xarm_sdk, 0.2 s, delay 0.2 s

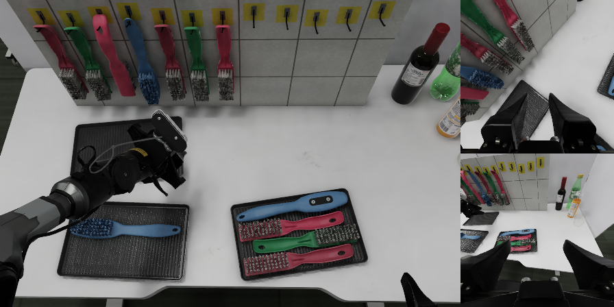R 102 -283 259, 86 16 -48, 13 -99 -10, 99. L 375 150 138, 63 -29 -72, -68 -65 -33, 38. Camera -6 -2 853, 46 4 -89, 3 -100 -3
right.set_servo_cartesian([102.1, -283.4, 258.5, -168.0, -60.9, -3.0])
right.set_gripper_position(850)
left.set_servo_cartesian([374.9, 149.8, 138.1, -155.2, -37.4, -62.1])
left.set_gripper_position(323)

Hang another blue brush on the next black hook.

right.set_servo_cartesian([102.2, -283.5, 258.6, -168.2, -60.9, -2.9])
left.set_servo_cartesian([318.2, 184.5, 112.7, -165.1, -23.4, -71.2])
left.set_gripper_position(327)
